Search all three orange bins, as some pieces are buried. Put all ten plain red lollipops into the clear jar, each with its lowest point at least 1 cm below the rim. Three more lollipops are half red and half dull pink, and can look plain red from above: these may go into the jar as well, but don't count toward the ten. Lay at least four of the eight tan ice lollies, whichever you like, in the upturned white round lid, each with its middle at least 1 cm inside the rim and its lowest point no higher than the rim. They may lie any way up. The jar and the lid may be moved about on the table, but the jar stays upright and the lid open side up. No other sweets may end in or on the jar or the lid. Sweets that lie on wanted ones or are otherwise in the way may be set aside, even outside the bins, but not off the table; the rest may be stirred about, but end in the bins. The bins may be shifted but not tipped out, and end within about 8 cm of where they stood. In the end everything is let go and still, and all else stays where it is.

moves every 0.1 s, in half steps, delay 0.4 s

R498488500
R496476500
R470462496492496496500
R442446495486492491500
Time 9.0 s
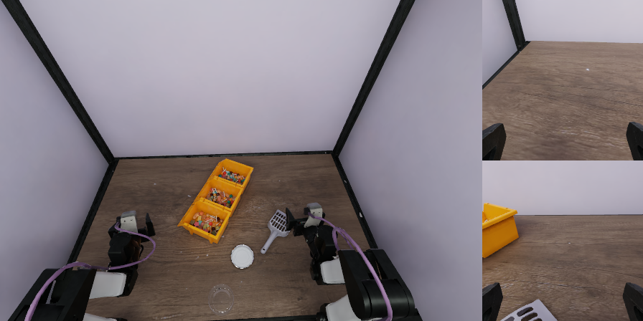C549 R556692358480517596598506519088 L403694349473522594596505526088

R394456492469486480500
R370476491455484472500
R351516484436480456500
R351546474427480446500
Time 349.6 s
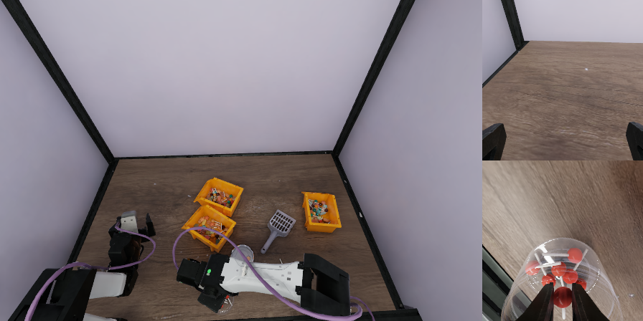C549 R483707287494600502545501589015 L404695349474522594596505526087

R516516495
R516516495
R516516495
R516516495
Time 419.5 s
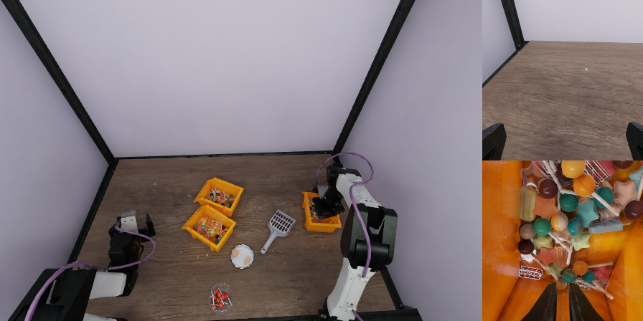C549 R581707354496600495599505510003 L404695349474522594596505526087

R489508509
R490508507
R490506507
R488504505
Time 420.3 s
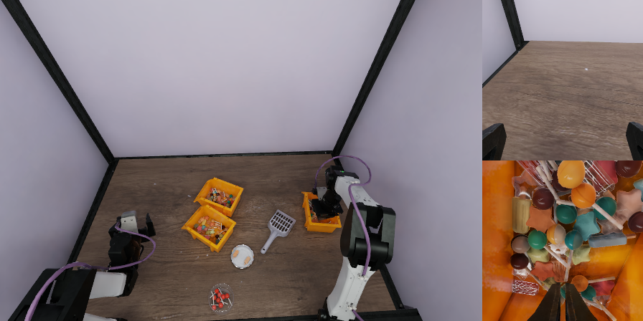C549 R582710356496600497599504510003 L404695349474522594596505526087

R490498503
R490500503
R488500503
R488500503
R488498503
R488498503
R490498503
R488498503
R488498503
R488498503
R490498503
R488498503
R490498503
R490498501
R490498501
R490498501
R490498501
R490500501
R492498502
R494498502
R496498502
R496498502
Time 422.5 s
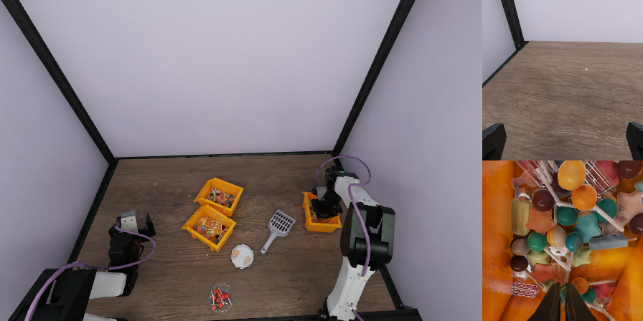C549 R581710356496600497599504511003 L404695349474522594596505526087

R496498502
R496498502
R496498502
hold
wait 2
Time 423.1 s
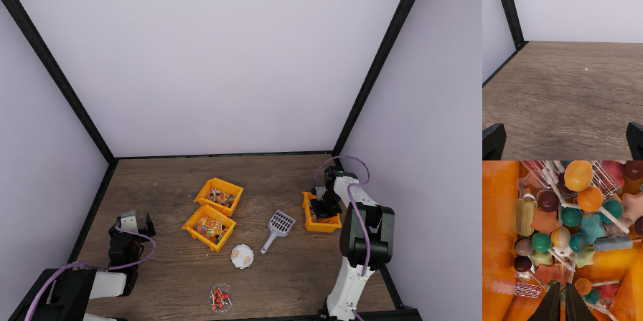C549 R581710356496600497599504511003 L404694349474522594596505526087

hold
hold
R500502500
R498506500
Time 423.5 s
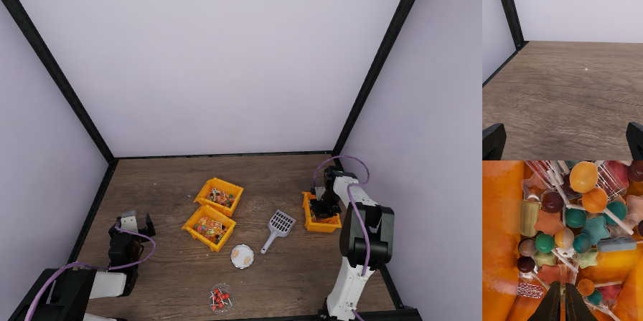C549 R580710356495600497599505512003 L404695349474522594596505526087

R498512500
R498518500
R500516500
R500512500
R500510500
R506510500
R512510499
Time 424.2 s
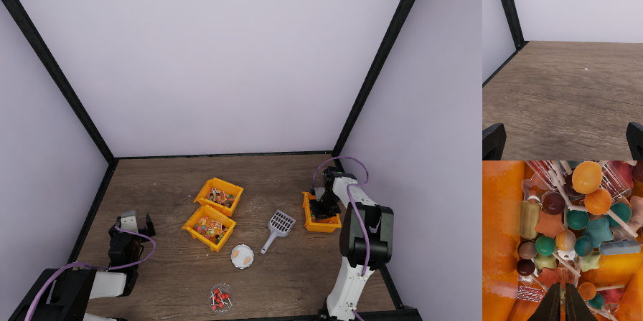C549 R580712356496600498599505512003 L404695349474522594596505526087

R516510499
R514510499
R512508499
R512506501
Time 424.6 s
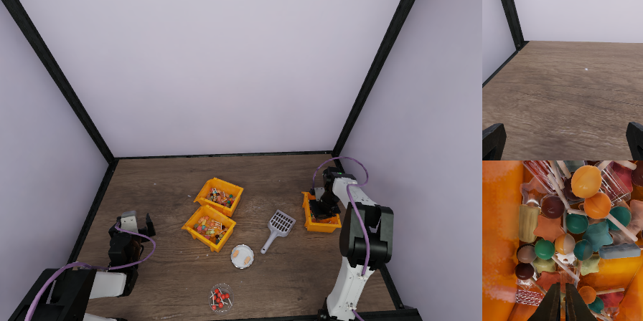C549 R580712356496600498599504512003 L404695349474522594596505526087

R512504501
R512504501
R512504501
R512504501
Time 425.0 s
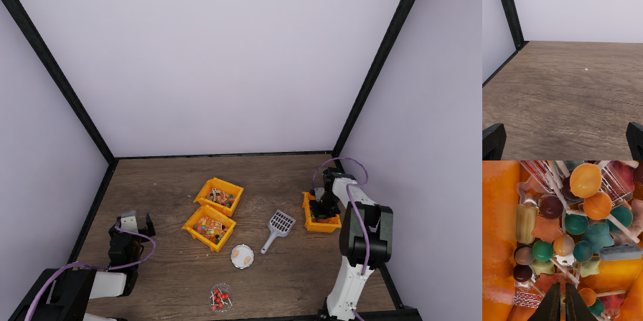C549 R580713356496600498599505511003 L404695349474522594596505526087

R510504501
R510504501
R506500502
R502498502
R502498502
R502498504
R502498502
R502498502
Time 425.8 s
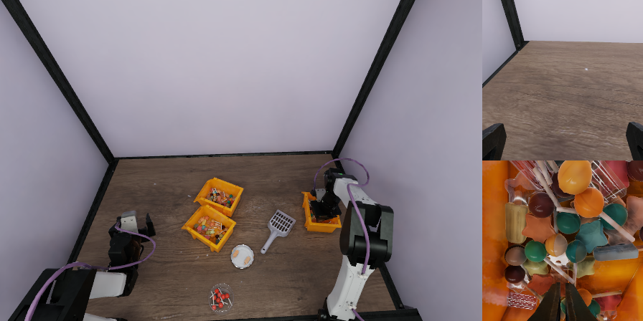C549 R581714356495600497599505511003 L404695349474522594596505526087

R502498502
R502498502
R502498502
R502498502
R502498502
R502498502
R502498502
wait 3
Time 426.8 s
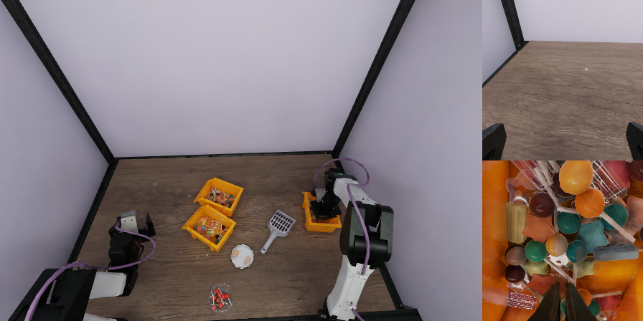C549 R581714356495600497599505512003 L404695349474522594596505526087

R502504502
R502510502
R500514502
R500512500
R498512496
R498512494
R498510492
R498510492
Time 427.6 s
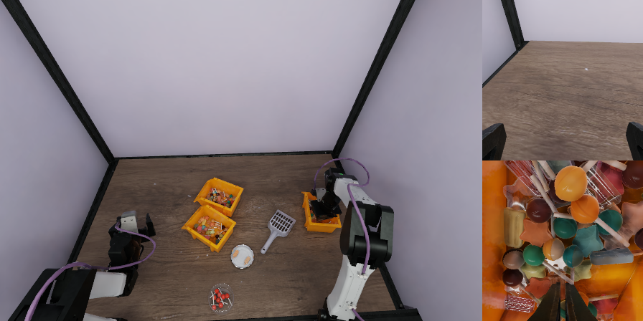C549 R582714357496600499599504512003 L404695349474522594596505526087

R498510492
R498510492
R498510492
R498510492
R498508492
R498508492
R498506492
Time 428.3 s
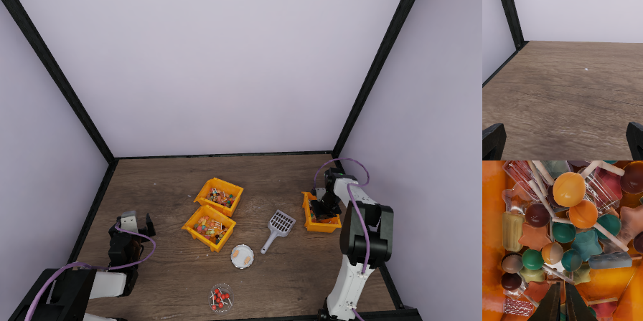C549 R582714357496600499599504512003 L404695349474522594596505526087

R498504494
R498504494
R498502496
R498502496
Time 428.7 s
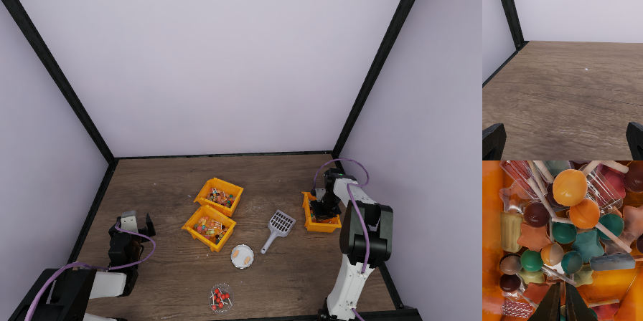C549 R582715357496600498599505512003 L404695349474522594596505526087

R498502496
R498502496
R498502496
R498502496
R498502496
R498502496
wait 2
R496500498500500500519
R494500498500500500518
R494500498500500500513
R494500498
R496506498
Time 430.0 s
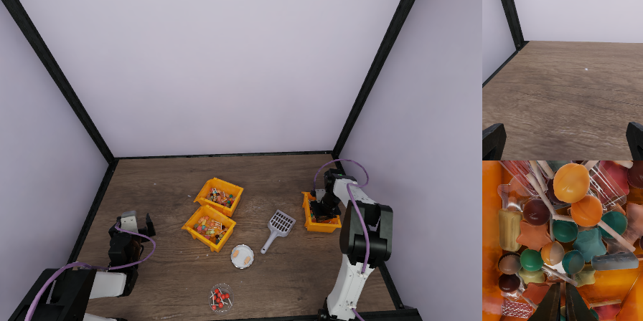C549 R581715356495600498599505512008 L404695349474522594596505526087

R496514496498500500500
R496520494496500500500
R494526492494500500500
R494526492494500500500
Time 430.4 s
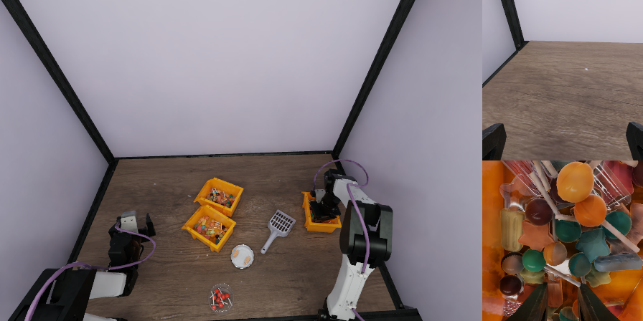C549 R581715356495600498599505511021 L404695349474522594596505526087

R496526492494502500500
R496524492494502500500
R496524492494502500500
R496524492494500500500
R496524492494500500500
R496524492494500500500
R496524492494500500500
R498510494496502500500
R500494498500502498500
R500494498
R498494498
R492496498
R488496497
R488496497
R490496497
R490496497
R490496497
R490496497
R490496497
R490496497
R490496495
R490496497
R490496497
R490496497
R490496495
R490496495
R490496497
R490496497
R490496495
R490496497
R490496497
R490496497
R490496497
R490496497
R490496497
R490496497
R490496497
R490502497
R490510495
R490516493496500500500
R488522491
R488522491494500500500
R490520491494500500500
R490520491494500500500
R488520491494500500500
R488520491494500500500
R490520491
R490520491494500500500
R490520491494500500500
R488520491494500500500
R488520491494500500500
R500516494
R510512497498500500500
R516512499
R520512499
R522512499496500500495
R522512499496500498495
R522512501496500496494
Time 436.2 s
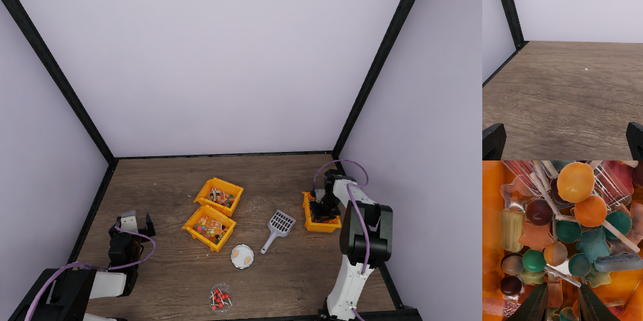C549 R581715356495600498599505511021 L404695349474522594596505526087

R520512501496500494495
R520512501496500494500
R522512501496502494500
R522512501496502494500
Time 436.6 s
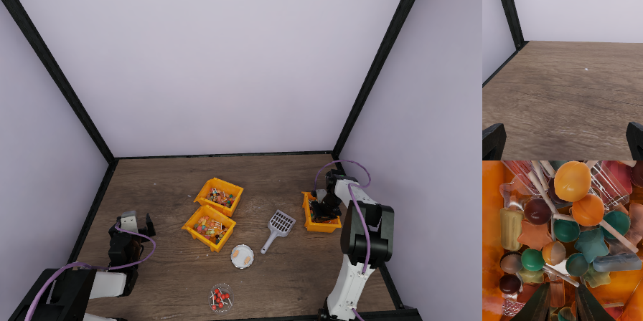C549 R582715356492600499599508512017 L404695349474522594596505526087

R522512501496502494500
R522512501496502492500
R522512501496502492500
R526512501496502492500
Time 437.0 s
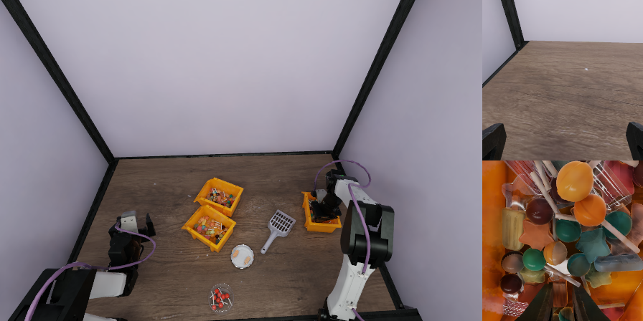C549 R582715356492600499599508512013 L404695349474522594596505526087

R532512502496502492500
R536512502496502492500
R538512502496500492500
R534512502496500492500
R528512502496500492500
R524512501496500492500
R524512501496500492500
R524512501496500492500
R524512501496500492500
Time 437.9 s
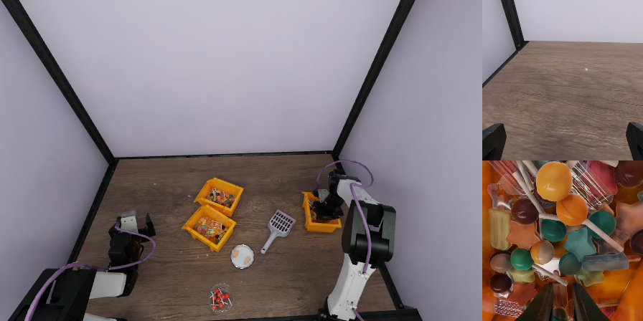C549 R583715356492600499599508512013 L404695349474522594596505526087

R524512501496500492500
R524512501496502492500
R524512501496502492500
R524512501496502492500
R512500501496502492500
R500488500496502492500
R500480500496502492500
R502472500498500492500
R502472502498502492505
R498472504500502494505
R498474506500502494500
R497474510502502494500
R501474512504502494500
R503474512504502494500
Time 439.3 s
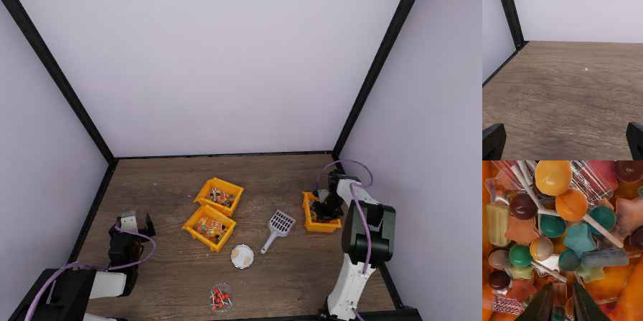C549 R584715355493600497599508512017 L404695349474522594596505526087

R503474514504502494500
R503474512504502494500
R503474514504502494500
R503474514506502494500
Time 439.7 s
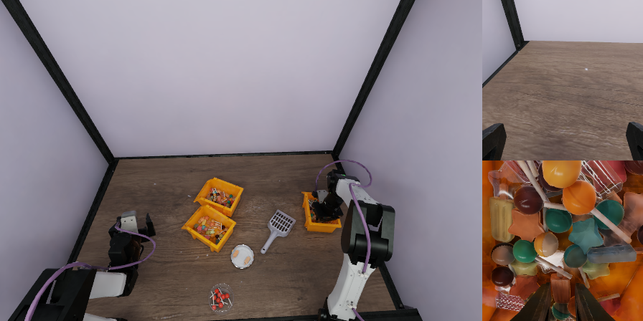C549 R583715355493600496599507512017 L404695349474522594596505526087

R503474514506502494500
R501474514506502494500
R501474514506502494500
R501474514506502494500
R501474514506502494500
R503474514506502494500
R503476512506502496500
R503478510504502496500
R504480506
R502480506
R502482506
R502484506
R502484506
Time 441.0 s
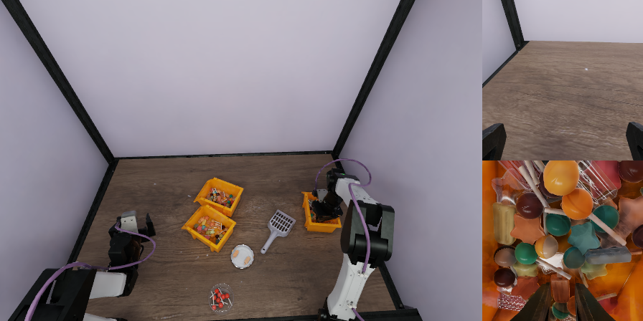C549 R583714356494600496599506512017 L404695349474522594596505526087

R502484506
R502484506
R502484506
R502486504
R502486504
R500488504
R500488504
R500488504
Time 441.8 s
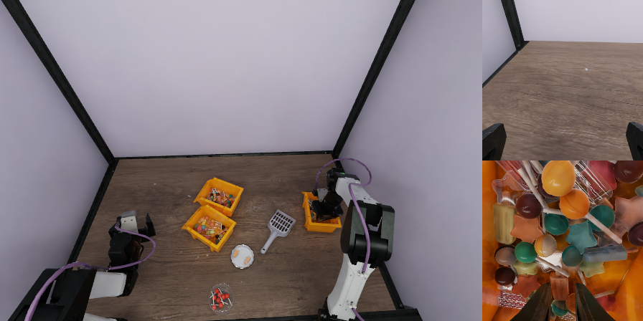C549 R583713356495600497599506511017 L404695349474522594596505526087

R500488504
R502488504
R502488504
R502490502
R502492502
R502492502
R500492502
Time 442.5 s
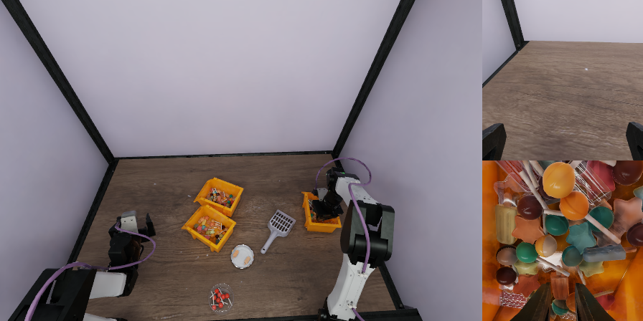C549 R583713356495600497599505511017 L404695349474522594596505526087

R498496500
R494502500
R494502500
R496502500
R498502496
R500502494
R500502494
R500502494
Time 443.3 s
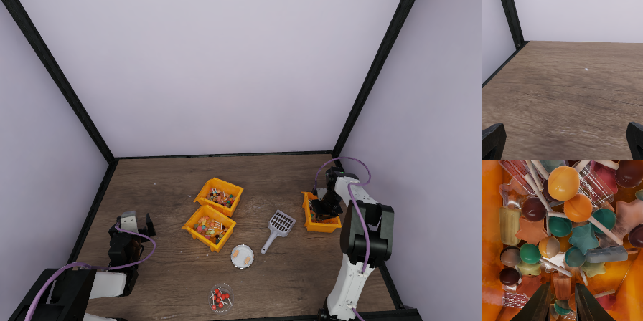C549 R582713357495600497599505512017 L404695349474522594596505526087

R500502494
R500502494
R500504494
R500506494
R500506494
R500506494
R500506494
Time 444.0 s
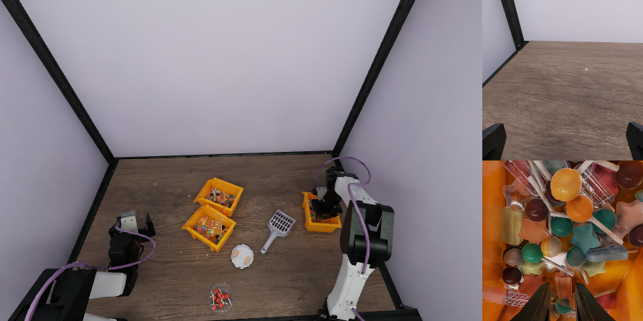C549 R582712357495600497599505511017 L404695349474522594596505526087

R500506494
R500506494
R500506494
R500506494
R500506494
R500504498
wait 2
R502508502
R502516502
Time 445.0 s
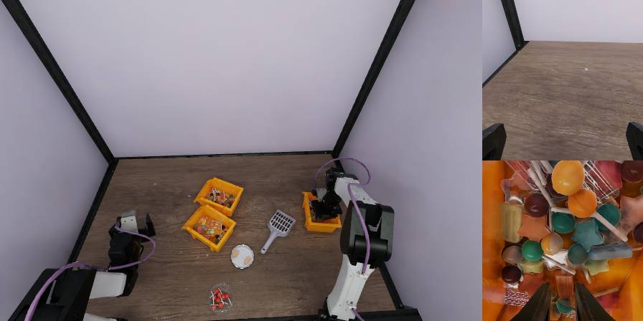C549 R582713356495600496599505511017 L404695349474522594596505526087

R502522500
R502524500
R502526500
R502526498496500502500
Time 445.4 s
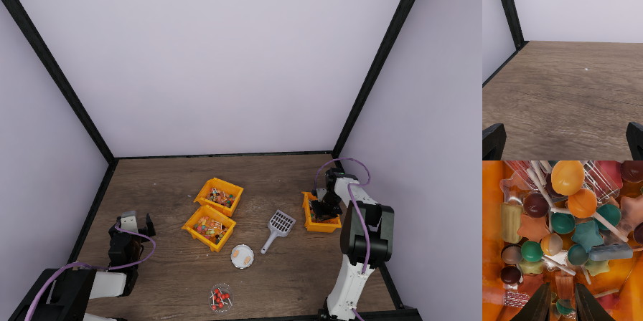C549 R582714356495600497599505511017 L404695349474522594596505526087

R500522498
R500518498
R500518498
R500518498
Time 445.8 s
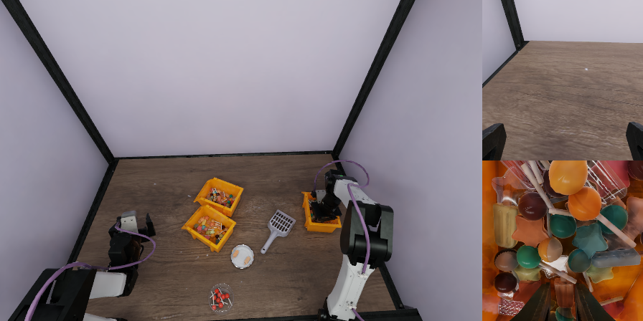C549 R582716356495600497599505511017 L404695349474522594596505526087

R500518498
R500518498
R500518498
R500518498
R498516500
R498514500
R498514500498500502495
R500514500498500502495
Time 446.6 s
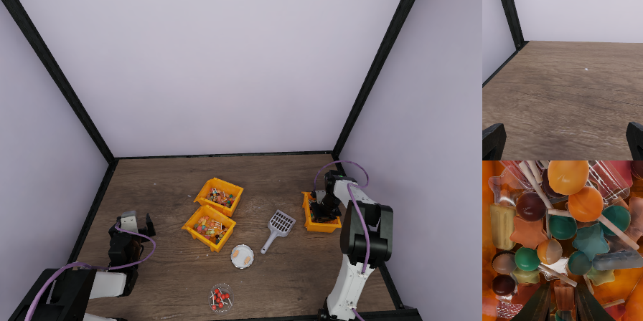C549 R582716355495600497599505511017 L404695349474522594596505526087

R498514500496500502494
R496514500496500502495
R496514500496500502495
R496512500496500502495
R496514500498500504507
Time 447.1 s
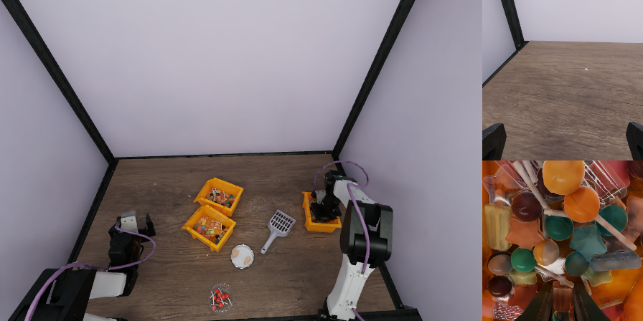C549 R583716355496600497599504511013 L404695349474522594596505526087

R496512500
R496512500
R496512500
R496512500
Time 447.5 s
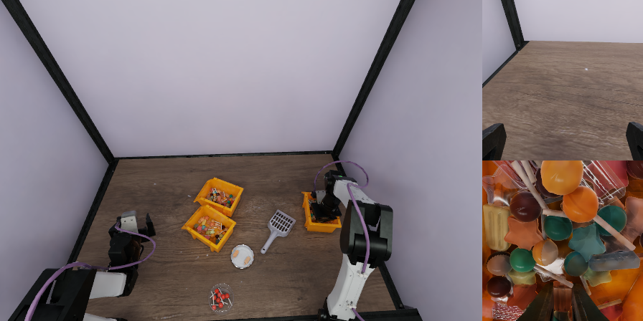C549 R583716356497600497599504511012 L404695349474522594596505526087

R494512500
R494512500
R496512500
R498504500
R498494500
R498470502500500502500
R498446502
R498412504
R498382506
R498362500
R498352492
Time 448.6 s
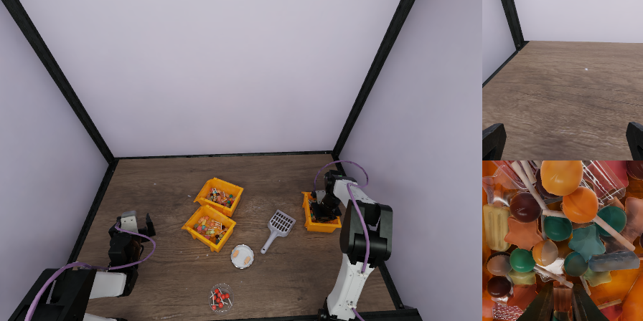C549 R583716356497600496599504511012 L404695349474522594596505526087

R497368482
R495386476
R472420460500508502500
R450444453500514502500
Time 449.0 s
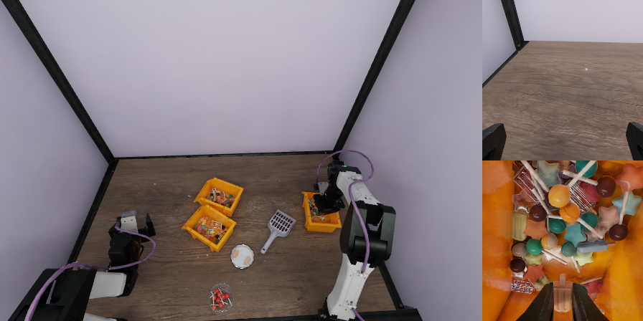C549 R583702360497600498599504511012 L404695349474522594596505526087

R407456439504528502500
R370464427504538502500
R340472419506548502500
R332472425510556503500
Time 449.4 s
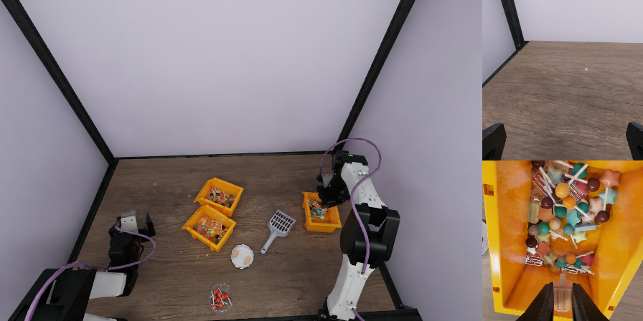C549 R582693358497600497600504509012 L404695349474522594596505526087

R334478429512560503500
R336480431512562503500
R338486431510560503500
R340488431510560505500
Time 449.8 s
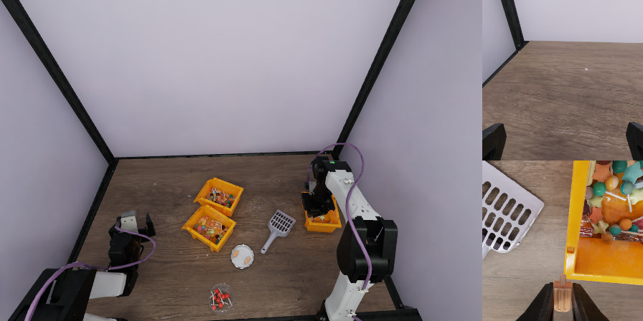C549 R560691345497600495600503497012 L404695349474522594596505526087

R349496434508554504500
R359502436508550504500
R379510445508540502500
R392522454506532500500
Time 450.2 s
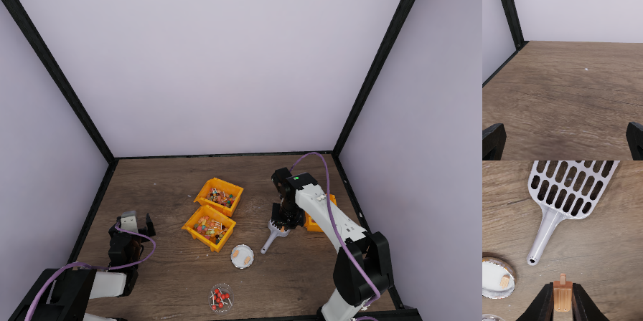C549 R532690333497600497598503478012 L404695349474522594596505526087

R423524474506524498500
R445516489508520498500
R470500504510516501500
R487488513510512503500
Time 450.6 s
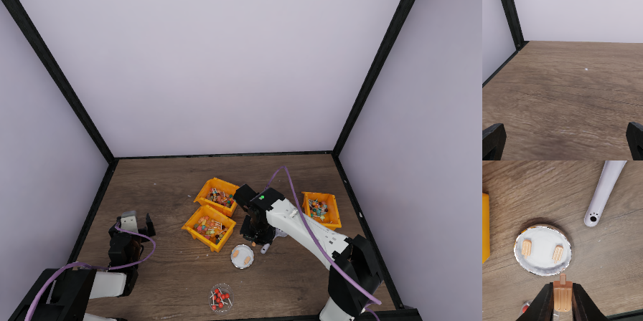C549 R509693321495600499594504465012 L404695349474522594596505526087

R495484516510508503500
R497484516510504501500
R499484514508504500500
R499484514508502500500
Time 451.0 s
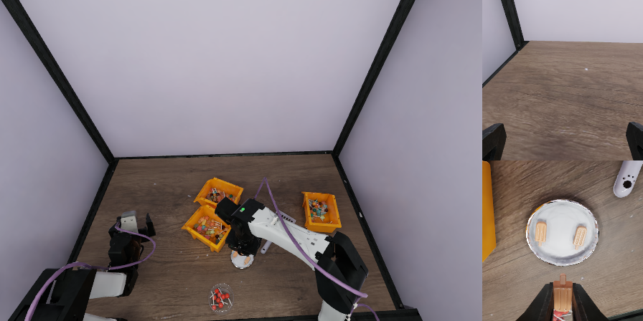C549 R503697318496600498591502460012 L404695349474522594596505526087

R499484514508502500500
R499484512508502500500
R499484514508502500500
R499484514508502500500
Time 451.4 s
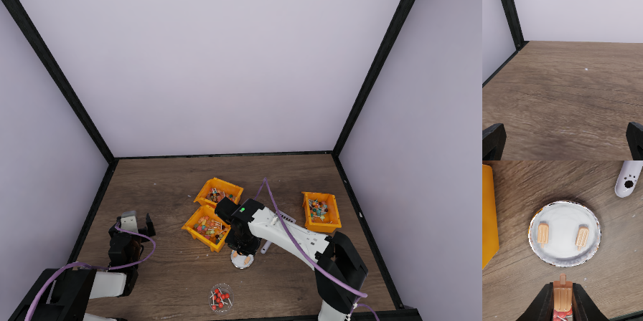C549 R503697318496600499591503459012 L404695349474522594596505526087

R499484512508502500500
R499484512508502500500
R499484512508502500500
R499484514508502500500
R499484514508502500500
R499484512508502500500
R499484510508502500500
R499486510506502500500
R499486510506502500500
R499486510506502500500
R500486508506500500500
R500486508506500500500
